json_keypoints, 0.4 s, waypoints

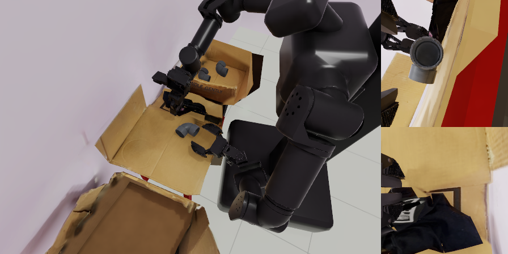R 435 -68 128, 12 -1 -99, -33 -94 -3, 8. L 309 54 154, 87 -46 -20, 41 88 -26, 80. Camera 231 543 1031, 11 -51 -86, -98 -21 0
{"right": {"points": [420.7, -67.2, 247.1, 439.4, -55.1, 128.4, 430.0, -81.7, 127.5]}, "left": {"points": [204.7, 109.2, 178.0, 328.8, 97.7, 141.1, 288.4, 10.3, 167.2]}}

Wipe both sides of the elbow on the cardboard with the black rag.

{"right": {"points": [421.0, -55.6, 230.4, 442.0, -35.4, 112.0, 427.4, -76.2, 110.4]}, "left": {"points": [253.8, 165.0, 248.5, 357.5, 141.7, 173.8, 344.8, 72.4, 243.9]}}
